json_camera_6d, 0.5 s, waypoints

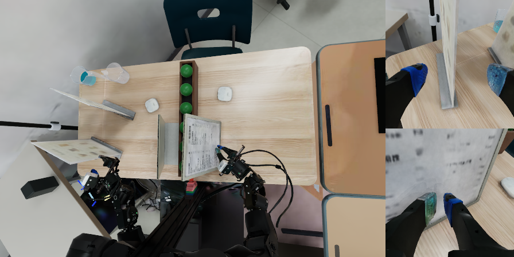R 107 82 769, -63 -62 46, 49 -78 -39, 8. L -401 146 748, -74 -50 45, 51 -85 -12, 66. Camera 850, -22 -5 -97
{"right": {"position": [0.107, 0.082, 0.769], "rotation": [-0.602, 0.018, -0.799, 0.489, -0.782, -0.386], "gripper": 0.008}, "left": {"position": [-0.401, 0.146, 0.748], "rotation": [-0.444, -0.143, -0.885, 0.509, -0.852, -0.118], "gripper": 0.066}}

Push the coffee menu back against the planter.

{"right": {"position": [0.101, 0.082, 0.771], "rotation": [-0.605, 0.018, -0.796, 0.490, -0.779, -0.391], "gripper": 0.008}, "left": {"position": [-0.401, 0.146, 0.748], "rotation": [-0.444, -0.143, -0.885, 0.510, -0.852, -0.118], "gripper": 0.067}}
